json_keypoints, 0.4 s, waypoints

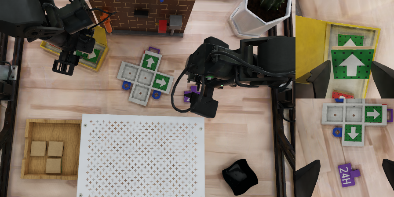R 18 -126 152, 5 43 -90, 98 -21 -5, 75. L 125 195 84, 11 -14 -98, -96 23 -14, 46. Camera -116 -12 742, 14 0 -99, 3 -100 0
{"right": {"points": [12.8, -177.2, 260.3, -28.0, -115.7, 154.4, 64.5, -135.8, 149.6]}, "left": {"points": [112.0, 212.0, 202.1, 93.1, 202.1, 79.5, 156.3, 187.3, 88.5]}}

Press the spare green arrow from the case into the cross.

{"right": {"points": [12.7, -177.2, 260.1, -28.7, -115.5, 154.3, 65.1, -135.9, 149.3]}, "left": {"points": [102.7, 181.8, 202.9, 83.4, 149.5, 85.1, 137.2, 174.6, 84.4]}}
